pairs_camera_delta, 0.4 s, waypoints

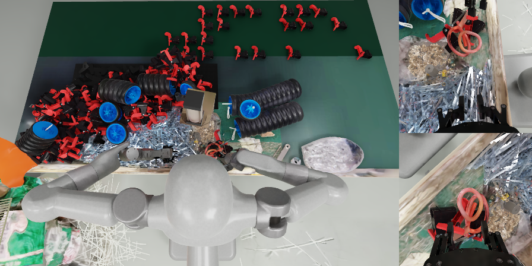R 105 136 1156, -28 11 95, -76 -63 -15, 44. L -131 111 1140, 73 6 69, 6 99 -15, 20. Camera 1281, -1 -30 -95

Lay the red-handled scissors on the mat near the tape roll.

R: position x=-3 y=+16 z=+51 rotation rx=-0.5 ry=+0.1 rz=+0.4 grip=-8 | L: position x=+0 y=+0 z=+0 rotation rx=+0.0 ry=+0.0 rz=+0.1 grip=+1
